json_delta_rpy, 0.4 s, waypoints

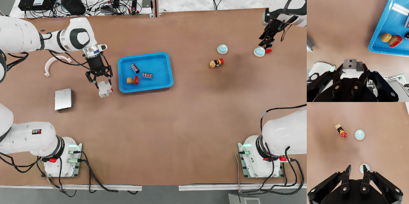R 590 -606 153, 4 15 -99, 97 -26 0, 46. L 336 299 133, -57 -16 -80, 28 -96 -1, 68. Camera -144 -28 1029, 38 5 -92, 0 -100 -6

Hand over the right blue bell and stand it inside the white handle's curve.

{"right": {"position": {"x": 31.8, "y": -61.2, "z": -41.2}, "rotation": {"roll": 2.7, "pitch": -0.7, "yaw": 1.0}}, "left": {"position": {"x": -39.7, "y": 80.1, "z": -28.9}, "rotation": {"roll": -0.6, "pitch": 0.4, "yaw": -14.2}, "grip": 0.32}}
